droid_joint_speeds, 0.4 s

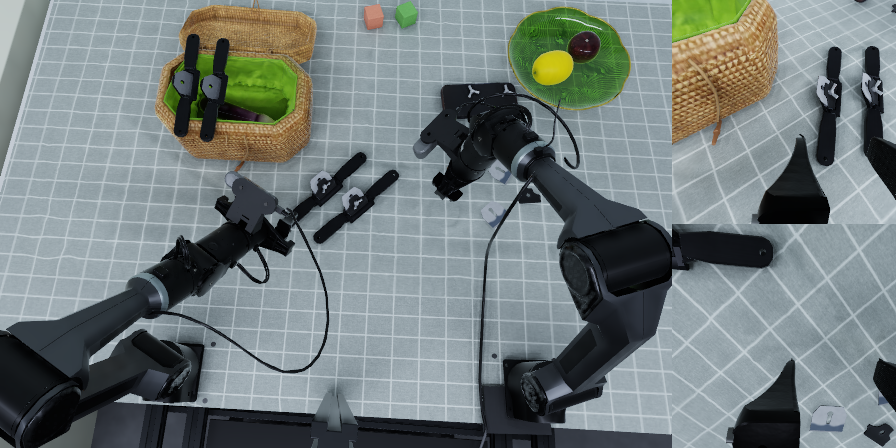R joints 18 111 -74 0 54 -31, 357 -174 52, 9 2 -100, 76 -65 6, 68. L joints -29 74 -19 6 -9 -5, 266 145 88, 63 -39 -67, -52 -85 0, 55. Camera -4 32 878, 30 1 -95, 5 -100 0

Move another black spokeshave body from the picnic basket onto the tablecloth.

[-0.28, 0.08, -0.12, -0.01, 0.10, -0.33, 0.31, 0.28, -0.16, -0.18, -0.19, 0.33, 0.16, 0.44]
